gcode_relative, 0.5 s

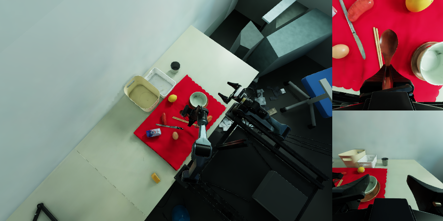R 178 -306 194, 98 -1 -19, -1 -100 -1, 100. L 236 -29 79, 18 5 -98, 22 -98 -1, 10. Camera 195 311 1376, 16 -20 -97, -77 -64 1

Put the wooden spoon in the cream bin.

T2 G91 G1 X-0.7 Y0.5 Z-0.2 A0.0 B0.0 C0.0 S0.0
